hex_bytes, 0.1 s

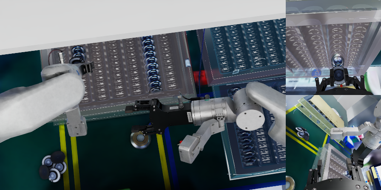R -17 828 127, -97 24 -6, -22 -73 65, 53. L -174 897 278, -4 89 45, -99 2 -14, 22. Camera 1021, 0 98 22, 100 0 0

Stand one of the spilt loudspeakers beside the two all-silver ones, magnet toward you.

8008008008008008003F37DE8028237FB7E67FDD7D
